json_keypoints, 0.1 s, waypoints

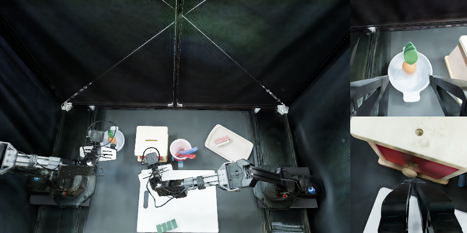R 94 104 56, 67 22 -71, 32 -95 1, 0. L 163 318 135, 71 -5 -70, -7 -100 0, 63. Camera -218 20 1235, 43 -2 -90, 1 -100 2
{"right": {"points": [14.0, 77.1, 141.2, 91.1, 113.4, 56.1, 97.6, 94.5, 56.2]}, "left": {"points": [77.7, 324.2, 219.1, 159.7, 276.8, 134.5, 165.9, 359.7, 134.9]}}

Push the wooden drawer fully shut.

{"right": {"points": [6.6, 77.9, 143.9, 83.4, 113.4, 58.3, 89.7, 94.4, 58.5]}, "left": {"points": [72.6, 320.1, 218.8, 153.7, 272.9, 133.1, 160.4, 355.8, 134.2]}}
